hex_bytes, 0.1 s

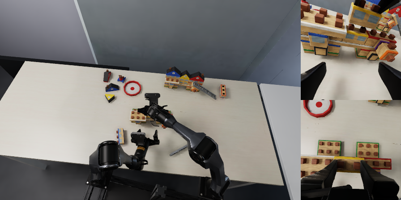R 37 893 466, 2 87 49, 100 1 -6, 45. L 11 984 369, 26 37 89, 94 -30 -15, 97. Camera 1056, 2 86 51, 100 -3 0

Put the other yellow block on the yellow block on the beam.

7EC80081D800800800A6580080080080080080000F
